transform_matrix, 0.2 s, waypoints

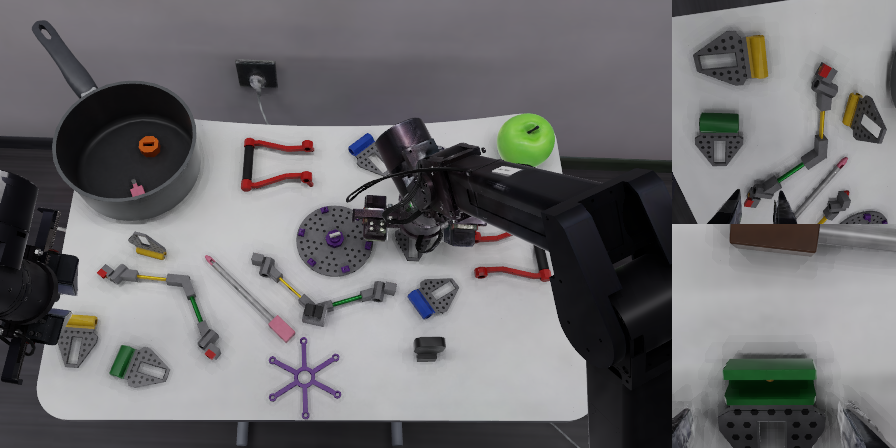R 390 -134 18, 20 -1 -98, -6 -100 -1, 72. L 242 272 154, 21 -4 -98, 97 -14 21, 15. Camera 19 -13 841, 42 -2 -91, 0 -100 2
right matrix: 0.977 -0.057 0.204 0.390 -0.057 -0.998 -0.006 -0.134 0.204 -0.006 -0.979 0.018; gripper: 0.072
left matrix: 0.146 0.968 0.206 0.242 0.989 -0.141 -0.040 0.272 -0.010 0.210 -0.978 0.154; gripper: 0.015

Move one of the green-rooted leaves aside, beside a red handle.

right matrix: 0.975 -0.055 0.215 0.393 -0.052 -0.998 -0.019 -0.138 0.215 0.007 -0.976 0.015
left matrix: 0.146 0.968 0.206 0.242 0.989 -0.141 -0.039 0.272 -0.009 0.209 -0.978 0.154; gripper: 0.016
